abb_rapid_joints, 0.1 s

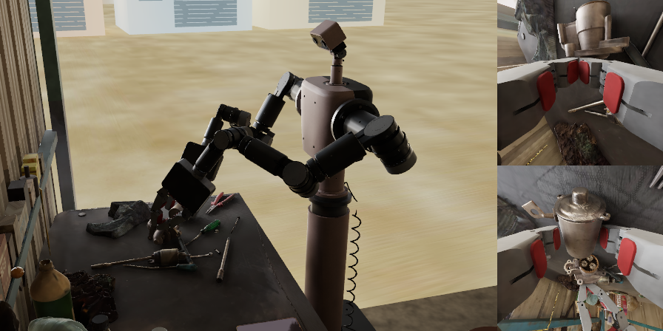R joints -59 95 -144 102 10 -88 1, 550 -105 30, 47 37 -80, -80 57 -21, 77. L joints -145 -100 142 -64 -29 70 74, 642 79 74, 46 -39 -80, -62 50 -60, 11. Torso joints 30. Base. Camera 745 1661 856, -24 -91 -34, -97 25 0
T_ROB_R: MoveAbsJ [-59.1,94.7,-144.2,101.6,10.1,-88.2,1.3], vmax, fine, tool0;
T_ROB_R: g_MoveTo 76.7;
T_ROB_L: MoveAbsJ [-144.6,-99.5,141.7,-64.3,-29.1,70.0,74.0], vmax, fine, tool0;
T_ROB_L: g_MoveTo 11.1;
Set_torso [30.4];
Set_base [0.0,0.0,0.0];

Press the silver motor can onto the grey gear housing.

T_ROB_R: MoveAbsJ [-55.0,96.3,-142.0,96.6,15.0,-90.0,0.8], vmax, fine, tool0;
T_ROB_R: g_MoveTo 78.1;
T_ROB_L: MoveAbsJ [-144.4,-99.8,142.0,-64.4,-28.5,70.0,73.7], vmax, fine, tool0;
T_ROB_L: g_MoveTo 10.7;
Set_base [0.0,0.1,0.0];
